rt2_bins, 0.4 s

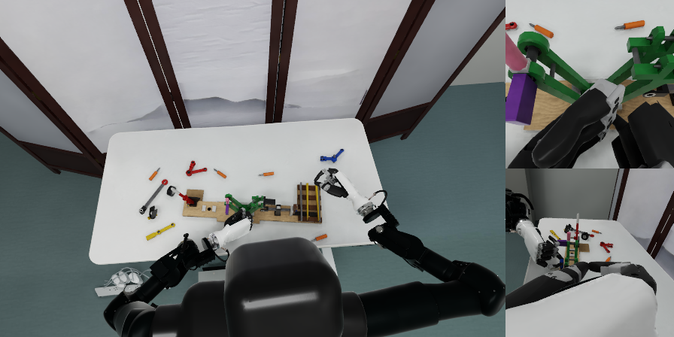R 395 -210 274, 22 96 -18, 97 -20 12, 0, tips -17 148 181, -14 172 188, -25 143 149, -46 148 144, -68 151 138. L 370 32 75, 70 -8 -71, -13 -99 -2, 16, tips 44 121 189, 45 179 195, 49 130 149, 69 135 140, 89 138 130. Camera -7 12 1143, 47 -3 -88, -7 -100 0

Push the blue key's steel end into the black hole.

0 128 123 131 81 96 147 255 128 128 128 128 128 128 128 128 128 128 128 128 128 128 128 129 126 128 127 127 129 255 128 128 128 128 128 128 128 128 128 128 128 128 128 128 128
